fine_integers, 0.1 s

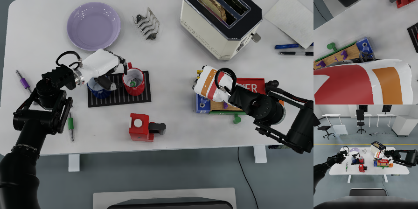R 438 -124 174, -1 2 -100, 46 89 2, 4, tips -49 116 192, -56 145 211, -55 106 159, -75 108 152, -96 111 146. L 510 129 130, -28 -74 -61, 92 -38 4, 31, tips 34 110 189, 39 174 197, 42 129 142, 58 138 132, 77 146 123. Camera 166 35 1075, 26 -1 -97, -3 -100 0
43814,-12431,17411,-7434,-30358,-310,359,-4857,11577,19202,-5613,14519,21112,-5458,10640,15874,-7506,10781,15179,-9553,11128,14585,50972,12915,13036,20326,13370,-9648,3088,3428,10967,18850,3862,17404,19686,4231,12892,14202,5754,13795,13200,7704,14567,12296

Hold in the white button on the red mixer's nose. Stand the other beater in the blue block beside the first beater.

43679,-12532,16561,-7464,-30323,-268,0,-4860,11561,19209,-5615,14534,21117,-5457,10640,15873,-7506,10781,15179,-9553,11128,14585,50964,12915,13028,20339,13369,-9643,2906,3433,11043,18843,3868,17334,19677,4231,12892,14202,5750,13794,13193,7704,14567,12296
